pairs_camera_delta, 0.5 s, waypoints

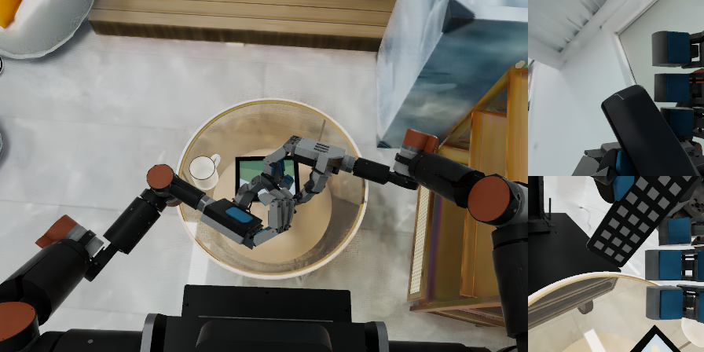R 52 47 1028, -34 89 32, 63 46 -63, 23, tips -100 -61 139, -101 -114 137, -62 -109 118, -38 -126 116. L 27 23 963, 50 -82 -26, 52 53 -67, 26, tips -100 62 137, -97 111 133, -64 117 125, -34 123 113. Camera 1236, -1 -37 -93

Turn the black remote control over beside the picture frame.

R: position x=+0 y=+0 z=+14 rotation rx=+10.7 ry=+0.2 rz=-1.8 grip=-1 thumb thumb_x=+1 thumb_y=+0 thumb_z=+0 index index_x=+0 index_y=+0 index_z=+0 middle middle_x=+0 middle_y=+0 middle_z=+0 ring ring_x=+0 ring_y=+0 ring_z=+0 | L: position x=+0 y=+15 z=+12 rotation rx=+10.1 ry=-0.6 rz=-1.7 grip=-1 thumb thumb_x=+0 thumb_y=+0 thumb_z=+0 middle middle_x=+0 middle_y=+0 middle_z=+0 ring ring_x=+0 ring_y=+0 ring_z=+0
